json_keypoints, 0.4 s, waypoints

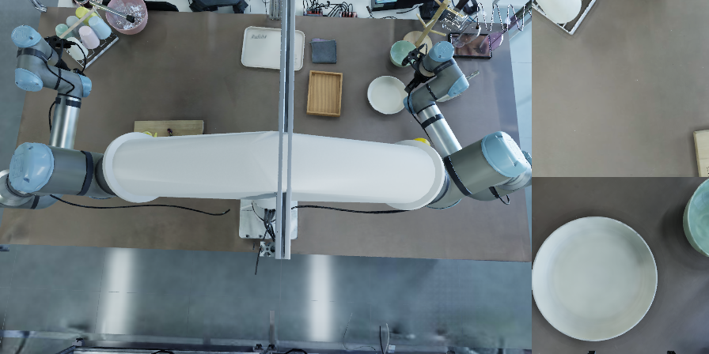R 551 -628 158, 5 -6 -100, 70 -71 8, 64. L 457 807 289, -2 3 -100, -8 -100 -3, 88. Camera -183 14 1632, 20 0 -98, 3 -100 1
{"right": {"points": [545.2, -620.6, 277.2, 521.9, -598.2, 154.2, 580.4, -658.1, 160.9]}, "left": {"points": [459.5, 803.7, 408.4, 453.0, 753.7, 287.0, 462.0, 860.9, 290.0]}}

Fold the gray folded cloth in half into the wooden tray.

{"right": {"points": [633.3, -478.9, 244.2, 614.5, -470.6, 121.2, 676.7, -496.8, 128.6]}}
